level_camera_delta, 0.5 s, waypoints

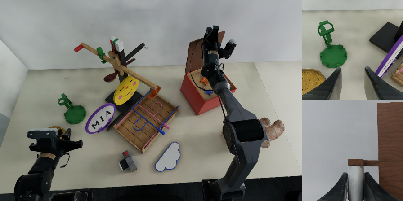R 261 522 630, 10 0 100, 0 100 0, 17. L -308 625 208, -7 56 82, 100 1 7, 24. Camera 895, 2 88 48, 100 -2 0

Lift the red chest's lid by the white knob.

R500500490500500499518 L500499501500500500499
